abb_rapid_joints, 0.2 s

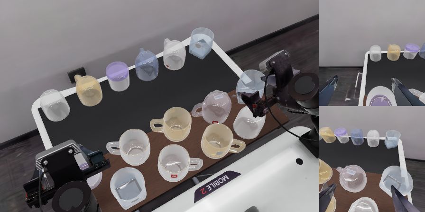R joints 66 29 20 -38 45 40, 183 -201 204, 83 14 -54, 14 -99 -5, 88. L joints -7 2 2 -11 -9 3, 242 300 212, 97 3 -24, 1 -100 -8, 88. Camera -78 235 785, 48 -28 -83, -50 -87 0
T_ROB_R: MoveAbsJ [66.2,28.7,20.0,-38.4,45.4,39.8], vmax, fine, tool0;
T_ROB_R: g_MoveTo 87.8;
T_ROB_L: MoveAbsJ [-7.0,2.3,1.7,-10.8,-8.9,3.4], vmax, fine, tool0;
T_ROB_L: g_MoveTo 87.8;

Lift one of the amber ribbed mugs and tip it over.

T_ROB_R: MoveAbsJ [75.2,40.4,25.5,-44.2,46.5,52.0], vmax, fine, tool0;
